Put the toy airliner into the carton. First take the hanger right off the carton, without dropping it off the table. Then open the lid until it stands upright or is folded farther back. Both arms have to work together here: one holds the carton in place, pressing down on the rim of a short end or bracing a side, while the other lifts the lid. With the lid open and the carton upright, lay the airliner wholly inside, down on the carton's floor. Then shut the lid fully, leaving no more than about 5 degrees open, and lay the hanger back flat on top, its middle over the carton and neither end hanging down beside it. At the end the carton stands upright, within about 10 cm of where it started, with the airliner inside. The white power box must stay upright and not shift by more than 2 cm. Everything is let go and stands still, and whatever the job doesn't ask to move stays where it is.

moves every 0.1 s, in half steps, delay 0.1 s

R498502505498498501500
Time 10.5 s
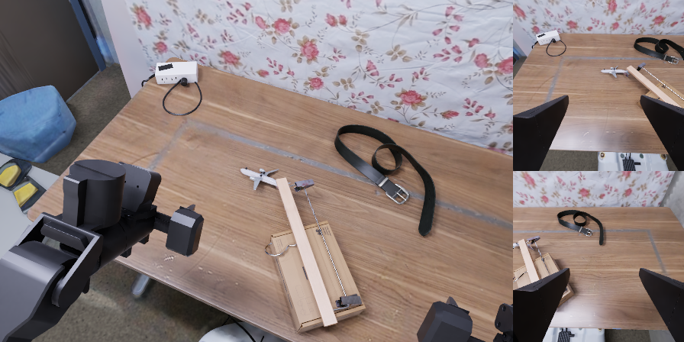C555 R581624277529563572592502462086 L464624322528562573593500464087

R490508523494494502500
R475516546490486502500
R460528568484478502500
R447538584479474502500
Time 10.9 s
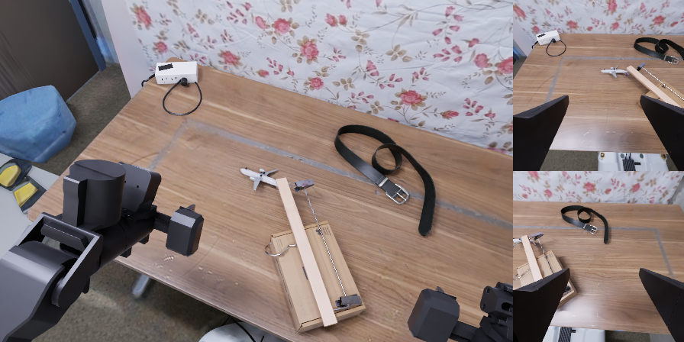C555 R578627283523567570595501468086 L464624322528562573593500464087

R432552594475470503500
R418566597474466504500
R404576594473464502500
R393586588472464500500
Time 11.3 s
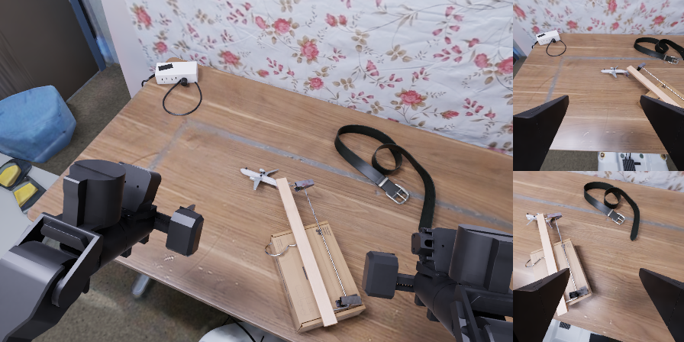C555 R564639301507579560599500489086 L464624322528562573593500464087

R389592577471466499500
R392594563474468500500
R400588546478470498500
R412576533482476499500
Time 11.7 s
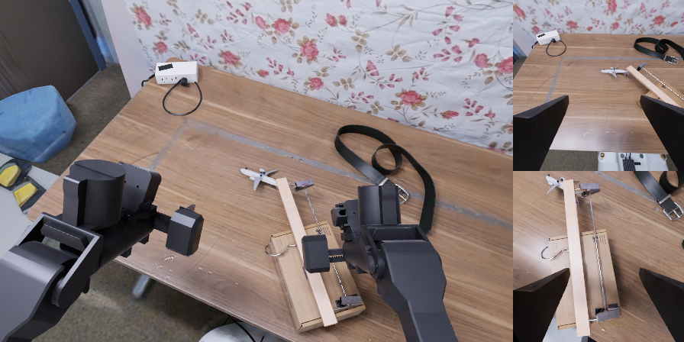C555 R542658315495590544599500512086 L464624322528562573593500464087

R433560520487482499500
R461538511491490499500
R485514506
hold
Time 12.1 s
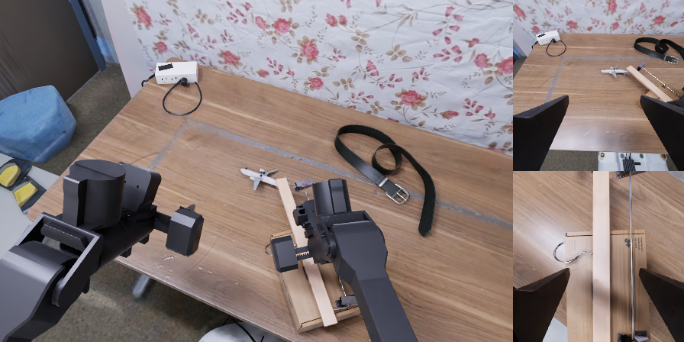C555 R530669319491593535597500523086 L464624322528562573593500464087

hold
hold
hold
R501512497500500500460
R498524494500500500460
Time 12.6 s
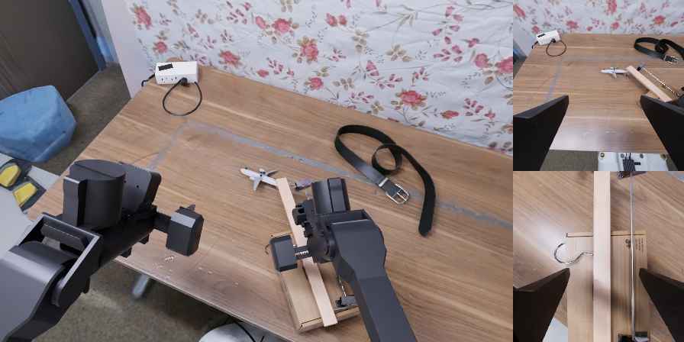C555 R530669319491593535597500523079 L464624322528562573593500464087

R497528493500500500475
R499528496
R499526498502500499509
R499528498
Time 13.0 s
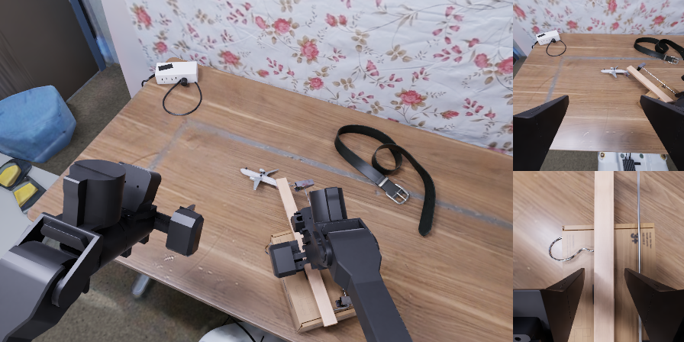C555 R530675318491593535597500524047 L464624322528562573593500464087

R499518498
R500510500
R500504500500500500460
R500502500500500500460
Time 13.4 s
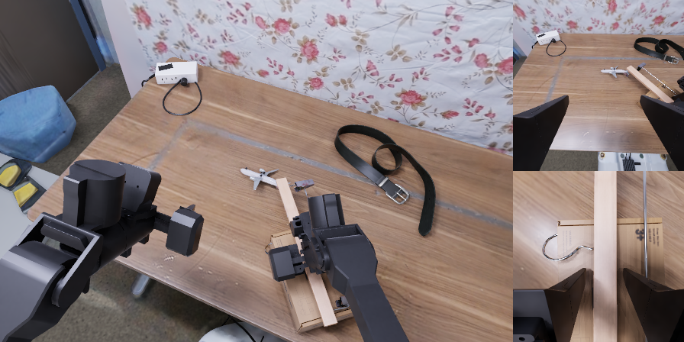C555 R530678318491593535597500524038 L464624322528562573593500464087

R498500501500500500469
R500500500500500500478
R500498500500500500478
R500498500500500500478
R498464501
R500432500
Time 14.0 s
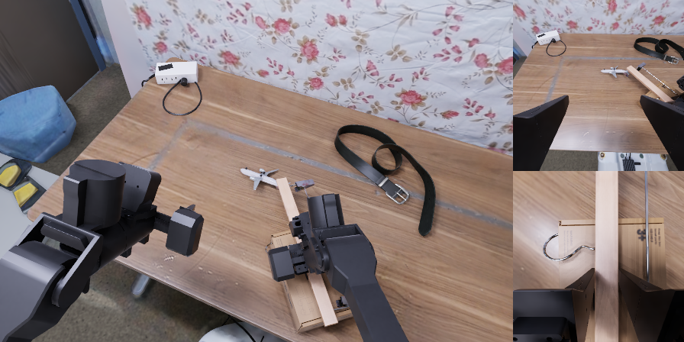C555 R530678318491593535597500524023 L464624322528562573593500464087

R521418487
R540426471
R552434462
R547434462
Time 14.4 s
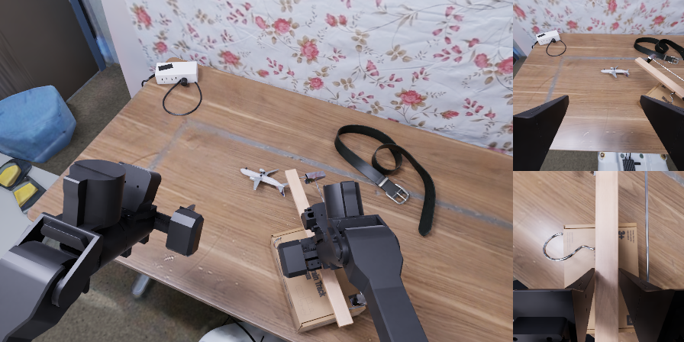C555 R535663314492593535597500523023 L464624322528562573593500464087

R527460476
R508486493
hold
hold
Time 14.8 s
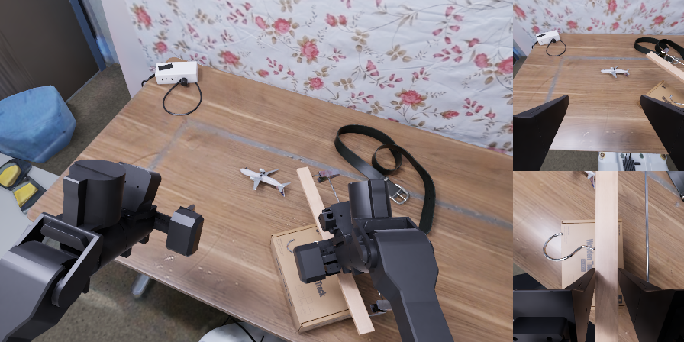C555 R540656310491593535597500524023 L464624322528562573593500464087

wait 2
R515504500501504502490
R563518501500516500490
R622538499500530500490
R671554486500540500490
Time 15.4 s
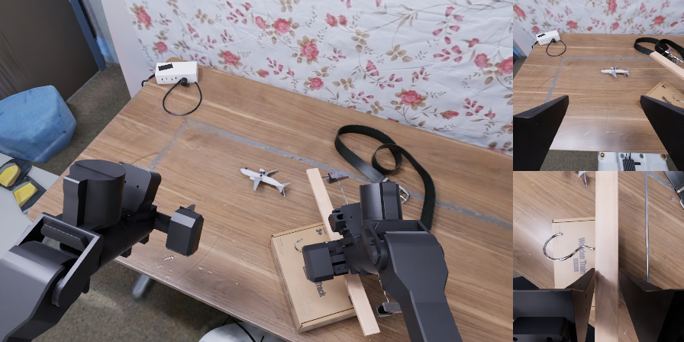C555 R547659310493593536599501517023 L464624322528562573593500464087

R699564464500546500490
R704566440500550500490
R691564422500548500490
R662558414500544500490
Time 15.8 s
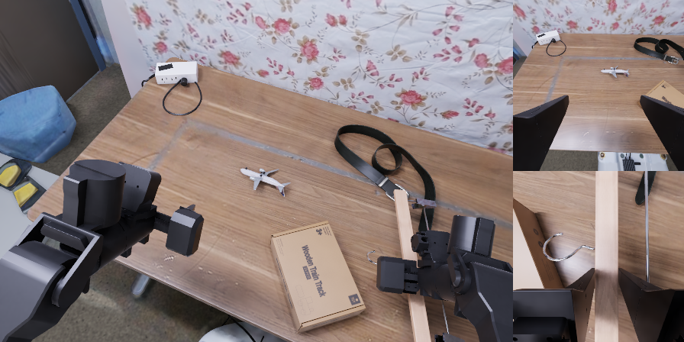C555 R586672301505593536599501483023 L464624322528562573593500464087

R620546422500534500490
R570528448502520499490
R526510479502508499490
R503502497
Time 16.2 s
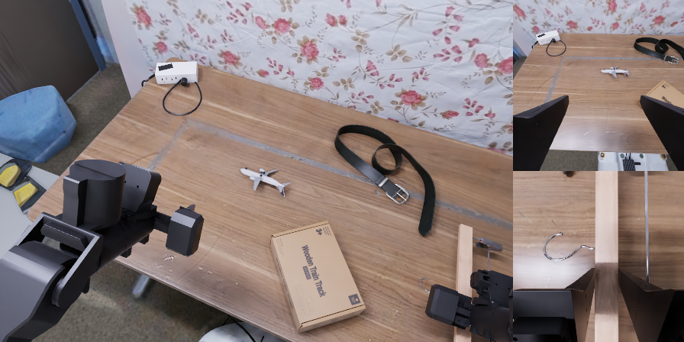C555 R607680288513593534593501463023 L464624322528562573593500464087

hold
hold
hold
R500512500
R498524501
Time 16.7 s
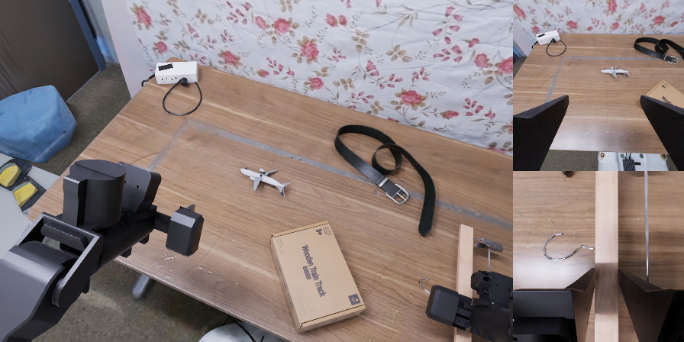C555 R607680288513593535593501463023 L464624322528562573593500464087

R500530500
R500532500
R500522500
R500520500
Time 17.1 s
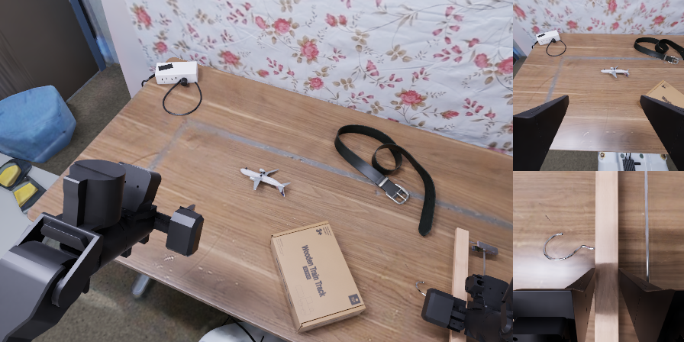C555 R607685288513593535593501463023 L464624322528562573593500464087

R500524500
R500532500
R500532500
R500522500
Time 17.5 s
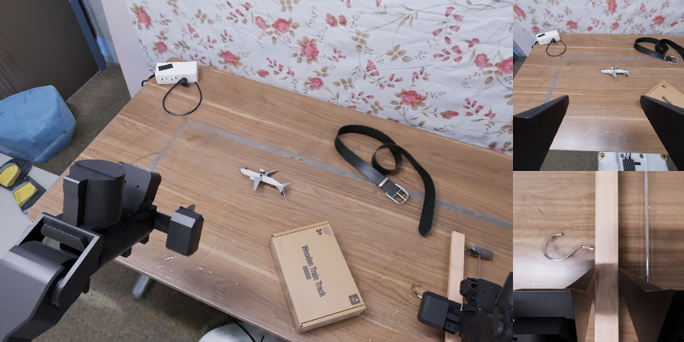C555 R607690288513593535593501463023 L464624322528562573593500464087

R500516500
R500510500
R500508500498500501524
R499504498498500501524
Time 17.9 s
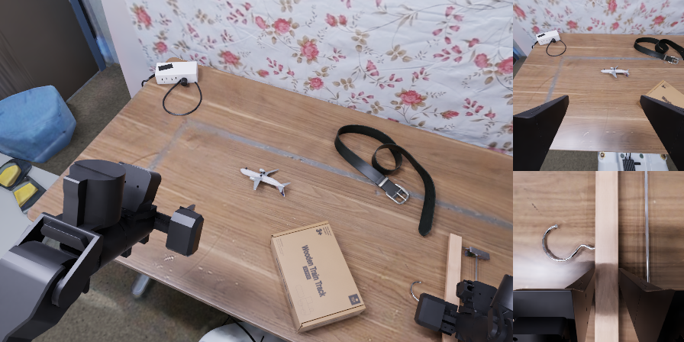C555 R607693288513593535593501463024 L464624322528562573593500464087

R500502500500500500522
hold
hold
hold
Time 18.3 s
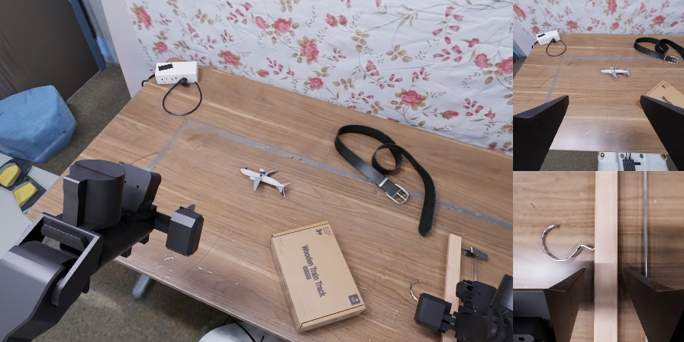C555 R607693288513593535593501463046 L464624322528562573593500464087

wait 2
R500476500
R500450500
R493442483515500494460
R487448467530500488460
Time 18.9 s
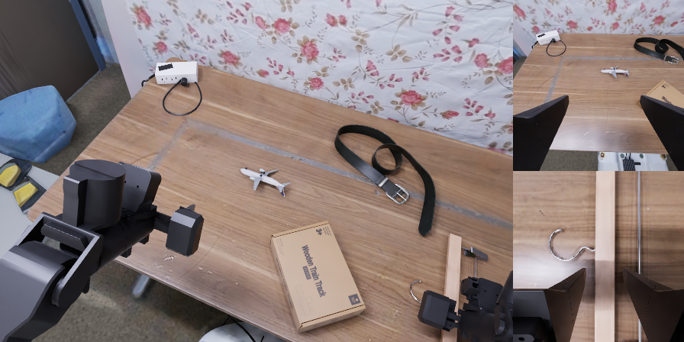C555 R607689288513593535593501463046 L464624322528562573593500464087

R486452460537500485469
R485450463537500485491
R484450461538500487500
R484450459538498487500
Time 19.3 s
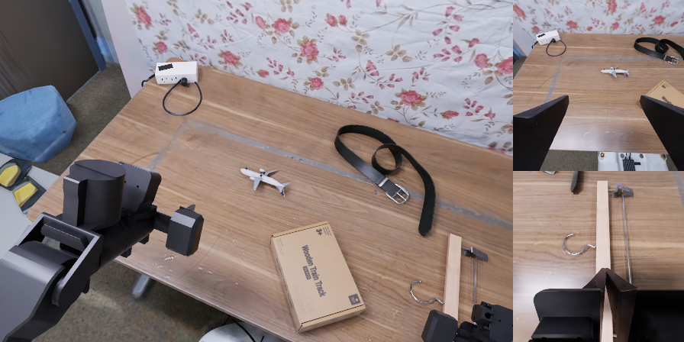C555 R604677280522579557593501463000 L464624322528562573593500464087

R492470475522500491500
R497490493507500497500
hold
hold
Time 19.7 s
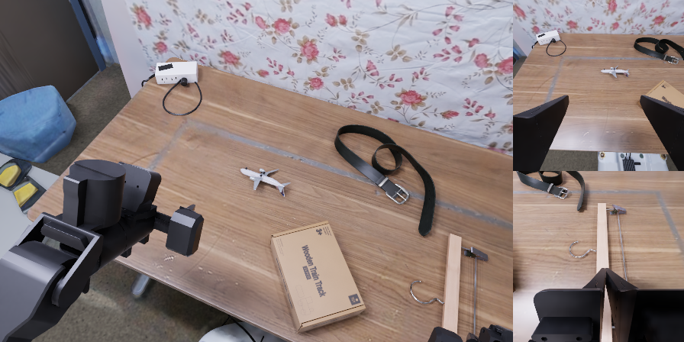C555 R602672276525570567593501463000 L464624322528562573593500464087

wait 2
R497504503
R493508514502496499500
R483514528506490498500
R473520541510486498500
R463526547514482497500
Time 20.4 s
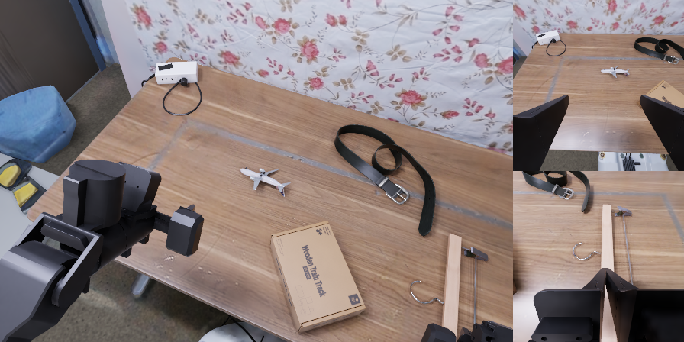C555 R600674280523568570595501467000 L464624322528562573593500464087

R452528552516478498500
R444530553516476498500
R434528550518476497500
R429528543518476497500
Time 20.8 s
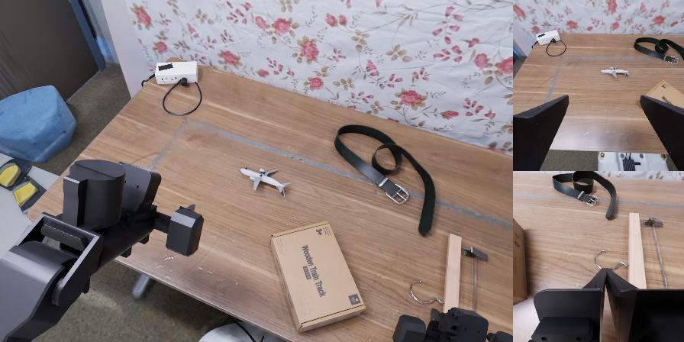C555 R590679290513559580598502482000 L464624322528562573593500464087

R426528536519476499500
R424522530517474500500
R426518521517476500500
R434516513514480499500
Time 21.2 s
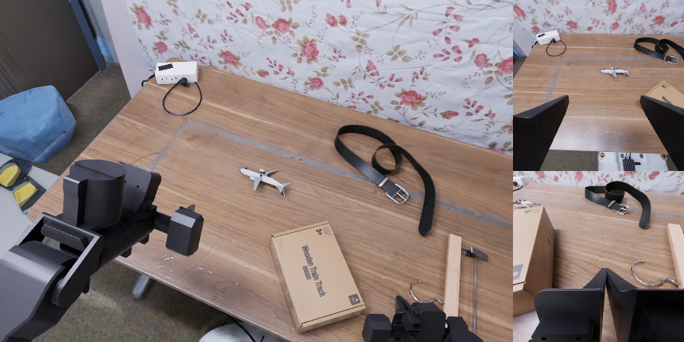C555 R577684297501549587600503497000 L464624322528562573593500464087

R445512507511484500500
R458508504509488501500
R475506501504492500500
R491502499
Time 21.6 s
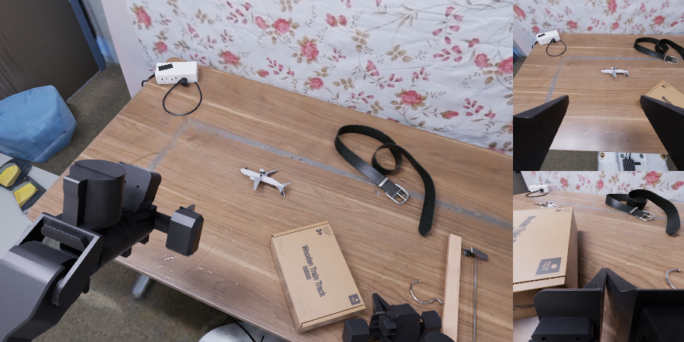C555 R566686299490541590599502510000 L464624322528562573593500464087

hold
hold
hold
hold
R496500500 L500500500500500500460
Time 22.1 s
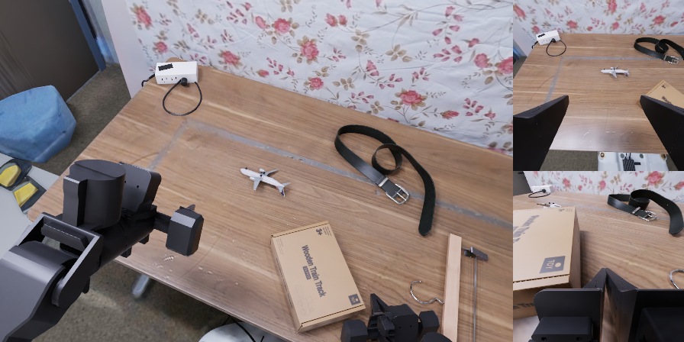C555 R565687299489541590599502511000 L464624322528562573593500464087

R492500497 L500500500500500500460
R491500495 L500500500500500500460
R491500495 L500500500500500500460
R492498497 L500500500500500500472
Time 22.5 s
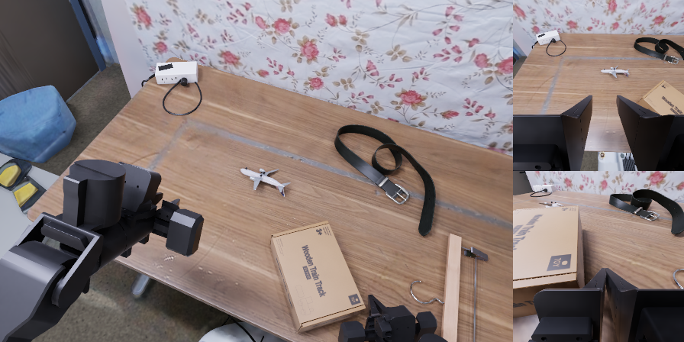C555 R563687298489541590599502512000 L464624322528562573593500464022

R492500497 L500500500500500500485
R494500496
R493500494
R491500495
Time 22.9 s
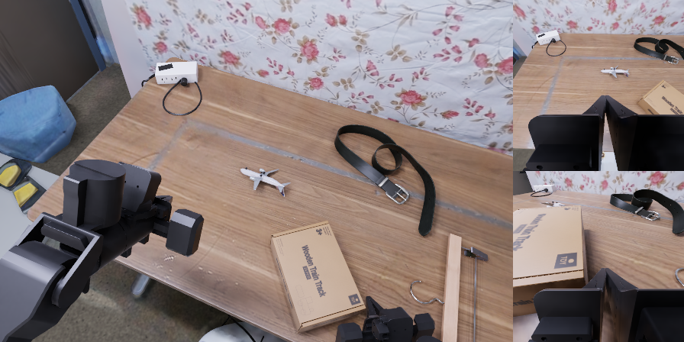C555 R562687297489541590599502511000 L464624322528562573593500464000

R490500496
R492500497
hold
hold
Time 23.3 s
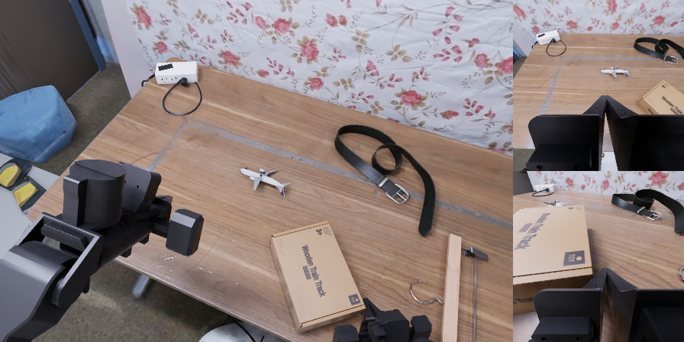C555 R561687296489541590599502511000 L464624322528562573593500464000

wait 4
L507506501
L527522504500508500500
L556546506498516501500
L581570502498522501500
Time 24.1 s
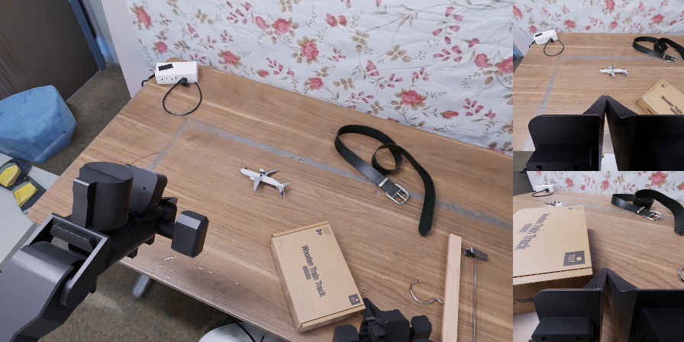C555 R561687296489541590599502511000 L466626322529562573593500463000

L600588492498526501500
L611604477498530501500
L617614458498534501500
L612620436498536501500
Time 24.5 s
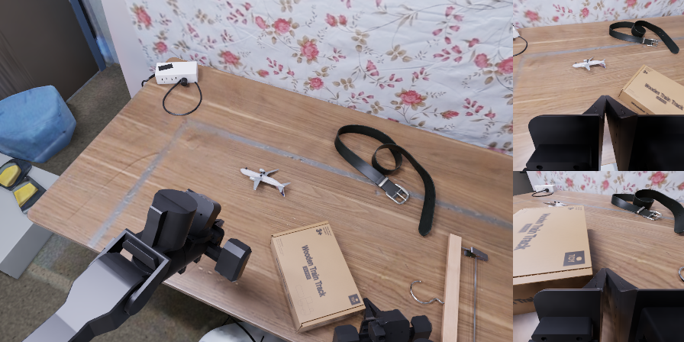C555 R561687296489541590599502511000 L488646319543564564583500444000

L601620419498536501500
L586614408498534501500
L568606402498532501500
L548590403498528501500
